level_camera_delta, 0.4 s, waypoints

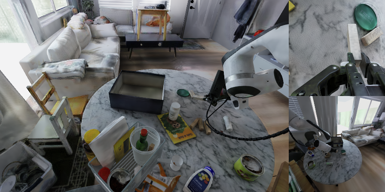R 371 487 604, -30 76 58, 47 -41 78, 15. Camera 591, 3 63 78, 100 -5 0

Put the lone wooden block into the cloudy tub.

R440446436510427467485
